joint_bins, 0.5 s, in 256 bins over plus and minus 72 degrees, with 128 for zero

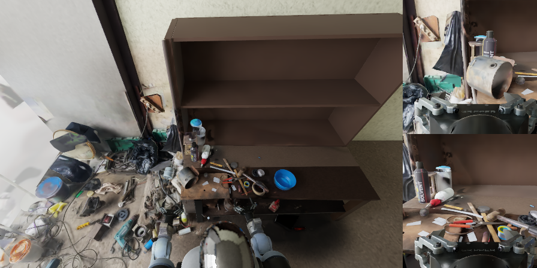R joints -98 80 34 127 10 -14 -3, 422 -219 108, 95 12 -28, 12 -99 -1, 103. L joints 96 -78 -35 -127 -11 13 4, 426 220 118, 96 -14 -25, -14 -99 -1, 103. Camera -43 63 1283, 66 -3 -75, -5 -100 0

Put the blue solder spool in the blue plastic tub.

148 114 128 134 149 81 144 136 128 128 128 128 128 128 128 255
